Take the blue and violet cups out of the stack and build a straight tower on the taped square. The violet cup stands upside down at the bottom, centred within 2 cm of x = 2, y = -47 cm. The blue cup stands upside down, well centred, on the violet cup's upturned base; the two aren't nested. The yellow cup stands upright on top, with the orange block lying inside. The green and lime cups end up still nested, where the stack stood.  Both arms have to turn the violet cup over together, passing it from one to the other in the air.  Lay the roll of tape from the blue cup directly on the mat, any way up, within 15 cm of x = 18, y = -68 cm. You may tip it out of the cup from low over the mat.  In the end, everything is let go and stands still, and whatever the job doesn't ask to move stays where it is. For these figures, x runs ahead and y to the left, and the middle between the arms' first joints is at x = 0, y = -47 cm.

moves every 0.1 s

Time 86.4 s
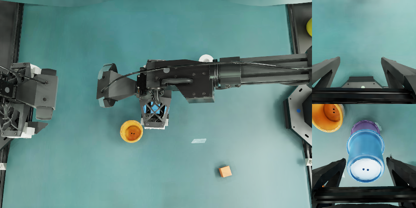C578 R501669288503600499505501600065 L436659282523597498498498400065

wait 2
R500489500
R499477500
R498463500
R497452500
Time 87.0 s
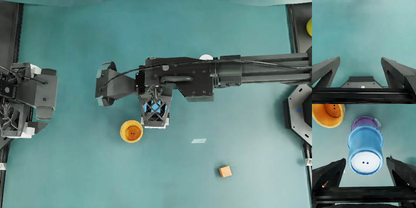C578 R502665288506600499504500600065 L436659282523597498498498400065

R493452491500493503493
R488457483500486503493
R486471475500481503488
R485485469500479502491
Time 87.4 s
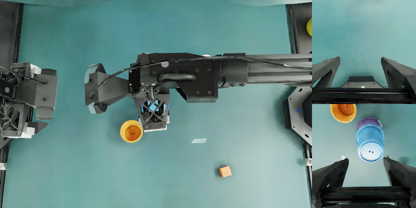C578 R499653284504600500488501599053 L436659282523597498498498400065

R485494467500478501487
R485494468499478501491
R486495470499478502478
R486495470500479502482
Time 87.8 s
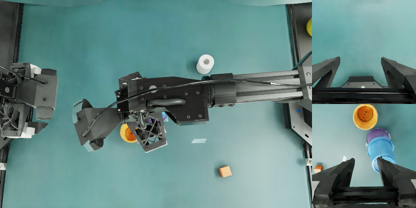C578 R495653275504600500462501592031 L436659282523597498498498400065

R486504470500479502490
R486512470499480501500
R490509478499486501500
R494510488500493502500
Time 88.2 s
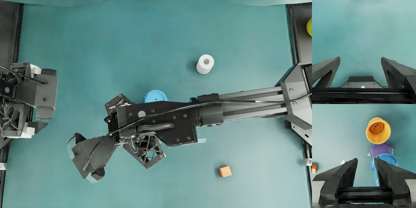C578 R491658267504600501443502582026 L436659282523597498498498400065

R496512493499498502500
R498514496
R500514496
R500512496
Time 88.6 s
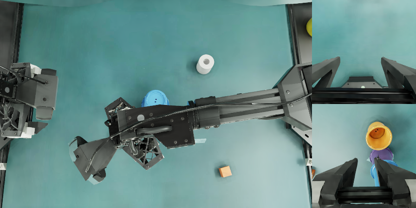C578 R490663266503600501443501582026 L436659282523597498498498400065

R500509496
R500507496
R500506496500499501500
R500507496
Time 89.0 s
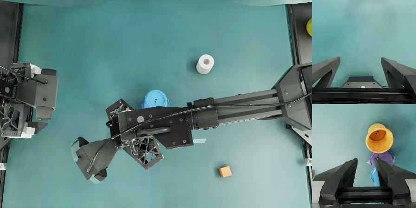C578 R490666266503600501443501582026 L436659282523597498498498400065

R500506496
R500503495
R501500495
R501499495
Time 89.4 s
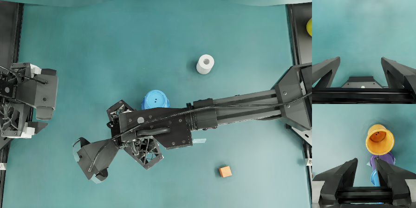C578 R490668266503600501443501582026 L436659282523597498498498400065

R500498495
R500497495
R500497495
R500497495
R500497495
R500497495
R500497495
R500497495
R500497495
R500497496
R500497498
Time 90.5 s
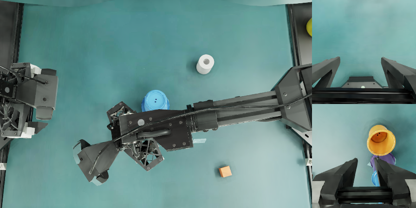C578 R491668266503600501442501582026 L436659282523597498498498400065

R500497498
R500497498
R500497499
R500497499
R500497499
R500497499
R500497499
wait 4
R498511504
R496521507
R496524508
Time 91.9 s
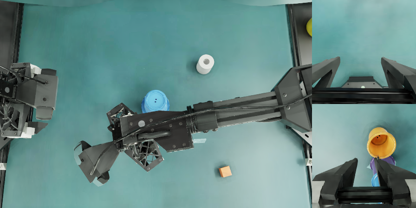C578 R490670265501600501441500581026 L436659282523597498498498400065

R497527507
R499528508
R499526506
R500523506
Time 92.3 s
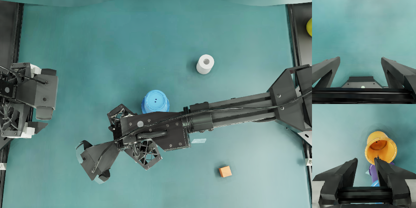C578 R489676266501600501441500581026 L436659282523597498498498400065

R500521506
R501519505
R501519505
R500518506
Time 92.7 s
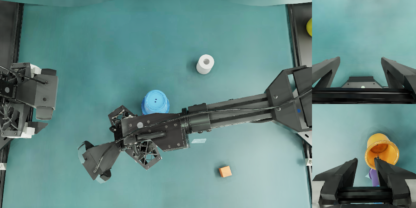C578 R489679266501600501441500581026 L436659282523597498498498400065

R501515506
R501512505
R501510503
R502510501
R502510501
R501510502
R501509503
R501509503
R501509503
R501509503
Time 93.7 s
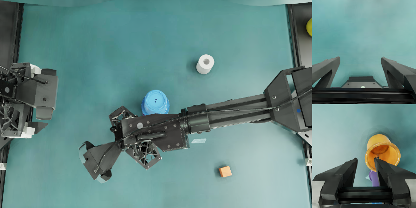C578 R489681266501600501441500581026 L436659282523597498498498400065

R501509503
R501507502
R500505502
R500503501
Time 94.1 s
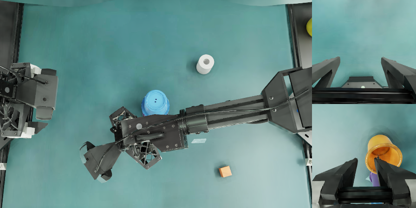C578 R489683266502600501441501581026 L436659282523597498498498400065

R500502502
hold
hold
R500501501500500500474
R500501501500500500474
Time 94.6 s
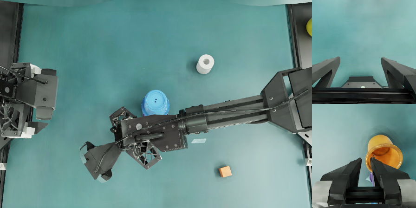C578 R489683266502600501441501581010 L436659282523597498498498400065

R500501501500500500487
R500501501500500500494
R500501502500500500494
R500501501500500500494
R500477501
R500453502
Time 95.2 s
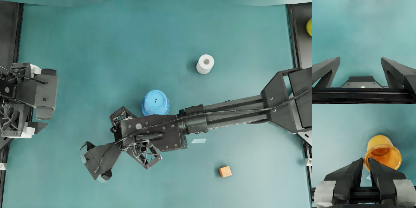C578 R490681266504600501441502581006 L436659282523597498498498400065

R499433501
R497421500499500503494
R497419500499500503494
R498419500500500503494
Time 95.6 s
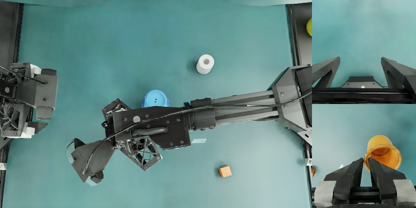C578 R490659266505600501442502581006 L436659282523597498498498400065

R501422504500504503494
R504428507500507503494
R508452513500514501494
R511472518500520501494
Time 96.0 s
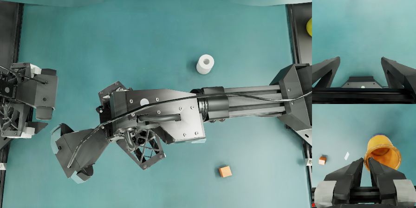C578 R491638268504600500451501587006 L436659282523597498498498400065

R513485521500523501494
R514486522500523502494
R515488521500523502494
R515491520500523502494
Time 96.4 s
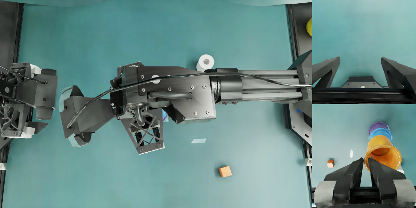C578 R496637275504600500479501598006 L436659282523597498498498400065

R515493521500523502494
R515494521501522503494
R511495515501515502494
R506499509500508502494
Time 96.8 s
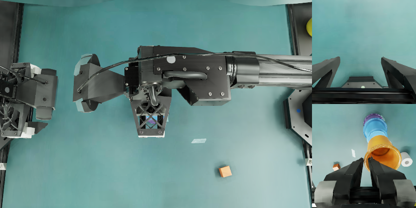C578 R499637281503600499501501600006 L436659282523597498498498400065

R504505505500503502494
R503506504500502502494
R502505504500503502494
R502503504500503502494
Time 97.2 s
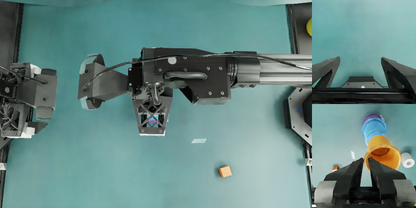C578 R500641282503600499504501600006 L436659282523597498498498400065

R502501503
R501497502
R501495501
R501496500
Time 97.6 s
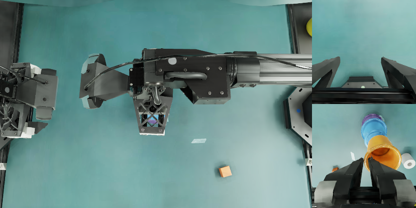C578 R500643282503600499505501600006 L436659282523597498498498400065

R500499499501500500494
R500499498
R500499498
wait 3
R500499498
